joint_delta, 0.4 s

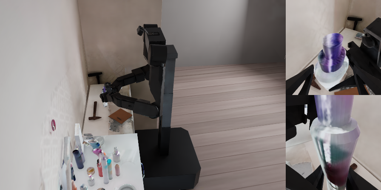R joints -2 1 18 -81 4 39 3, 494 57 159, 53 82 -21, 84 -55 0, 33. L joints 6 -26 -28 97 26 -29 -23, 489 57 210, 49 -78 -38, -84 -54 0, 72. Torso joints 0. Base. Camera 344 1659 1292, -7 -82 -56, -100 9 0

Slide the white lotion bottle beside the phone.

R500501502501500503499477 L490495506519518497500501 B500500500
